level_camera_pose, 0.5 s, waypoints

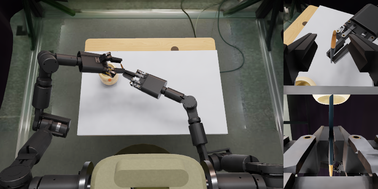R -65 1110 475, -86 18 48, -48 0 -88, 6. L -90 1037 487, 83 54 16, 27 -13 -96, 46. Camera 1290, 1 95 32, 100 -1 0
R484778369414518548452500412006 L478759372583554516527487404046

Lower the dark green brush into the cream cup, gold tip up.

R484777369414518548452500412000 L479760372583554516527487404048
